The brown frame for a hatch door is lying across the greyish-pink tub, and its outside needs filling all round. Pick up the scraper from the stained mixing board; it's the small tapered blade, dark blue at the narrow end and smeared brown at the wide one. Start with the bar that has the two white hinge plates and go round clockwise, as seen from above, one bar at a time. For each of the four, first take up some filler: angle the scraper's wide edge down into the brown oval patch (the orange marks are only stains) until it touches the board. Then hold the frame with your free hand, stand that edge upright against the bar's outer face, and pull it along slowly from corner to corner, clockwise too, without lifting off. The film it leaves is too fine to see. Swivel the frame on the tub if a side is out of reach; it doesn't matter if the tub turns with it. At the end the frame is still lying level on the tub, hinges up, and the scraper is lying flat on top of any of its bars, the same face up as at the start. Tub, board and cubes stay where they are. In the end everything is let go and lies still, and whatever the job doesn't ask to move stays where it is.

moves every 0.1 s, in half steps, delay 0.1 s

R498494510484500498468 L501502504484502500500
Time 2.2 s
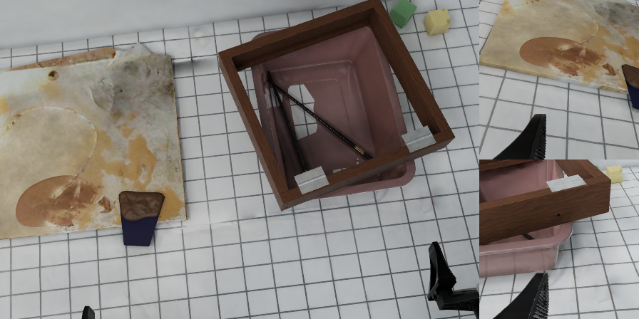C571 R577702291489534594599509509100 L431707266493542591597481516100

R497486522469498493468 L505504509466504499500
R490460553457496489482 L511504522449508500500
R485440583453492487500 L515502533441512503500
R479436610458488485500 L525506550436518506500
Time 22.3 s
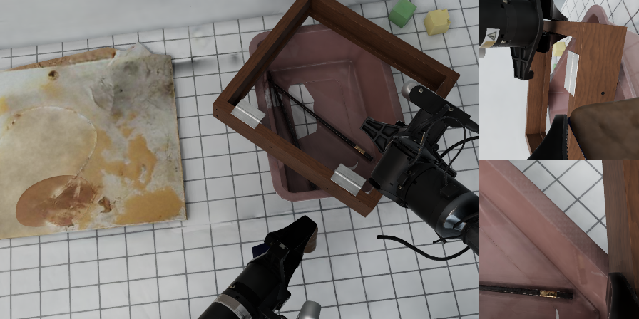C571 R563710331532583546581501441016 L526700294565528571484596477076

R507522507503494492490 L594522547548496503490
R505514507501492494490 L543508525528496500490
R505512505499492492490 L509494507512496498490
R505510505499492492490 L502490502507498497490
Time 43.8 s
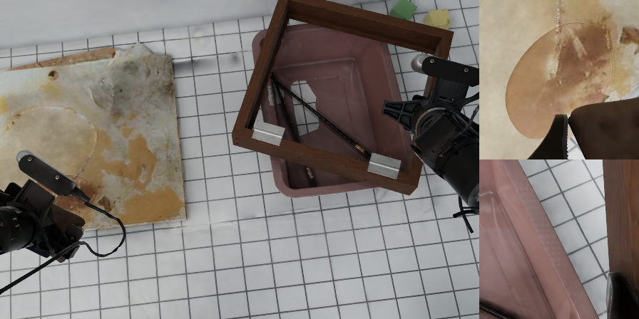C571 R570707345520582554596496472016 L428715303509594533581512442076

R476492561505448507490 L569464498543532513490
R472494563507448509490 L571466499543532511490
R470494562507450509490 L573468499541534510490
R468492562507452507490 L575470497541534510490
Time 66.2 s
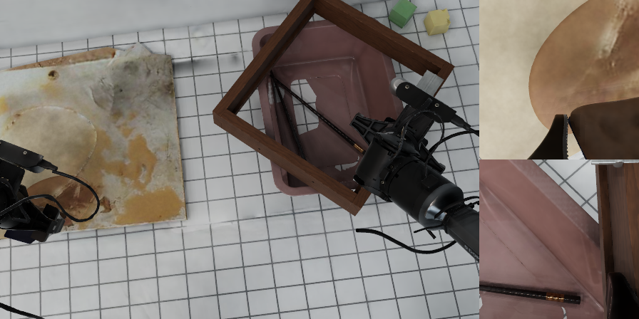C571 R560711334535581546581499441016 L416727307516598510591489460076

R500476500 L496490499
R500478500 L496492501
R498482502 L498496500
R497486506
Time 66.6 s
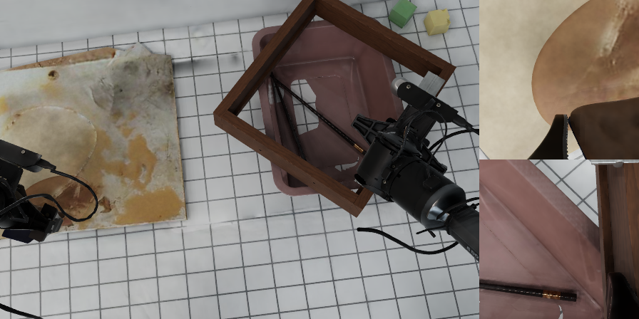C571 R561709333535582545581498441016 L415725307515598510591490460076

R495488507
R495490507506502503490
R495492507506502503490
R495492507506502503490
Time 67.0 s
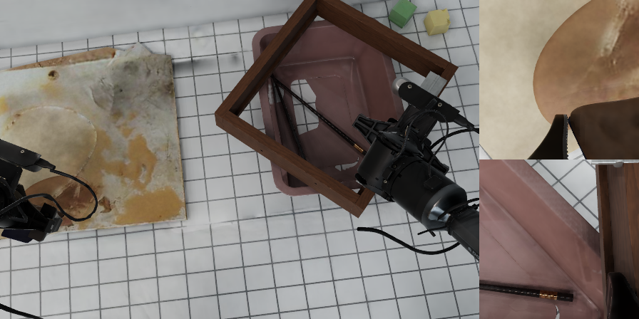C571 R561709333536582545581497441016 L415725307515598511591490460076

R495494507
R503488521504484503490 L516488498510508503490
R509482534504466503490 L533476495519514507490
R513484547504452501490 L549462495531524511490
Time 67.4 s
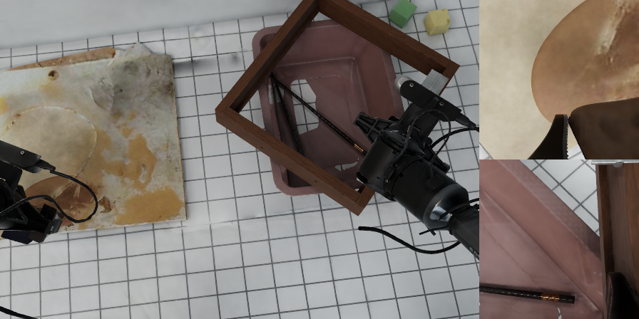C571 R562708335534582547582499443016 L416724306515598512591491459076

R515492549502448500490 L563456499538530514490
R511502546500448500490 L570454503542532515490
R507506546500450500490 L572454503544532515490
R501504549502450502490 L572456503544534515490
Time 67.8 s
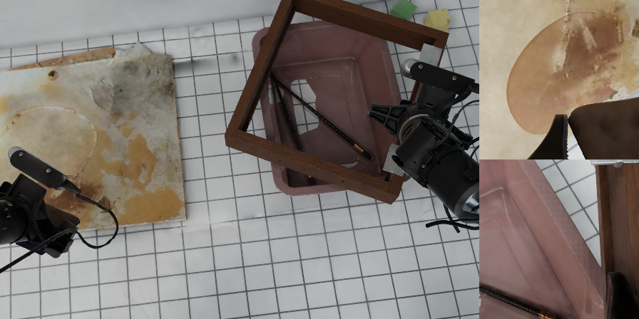C571 R565706342522581554594498466016 L425717304511595528583507445076

R496502550503450505490 L572456503544534515490
R490500553503448505490 L573460501543536513490
R485500558503450507490 L575460501543536513490
R480500562505450507490 L579464500543536511490
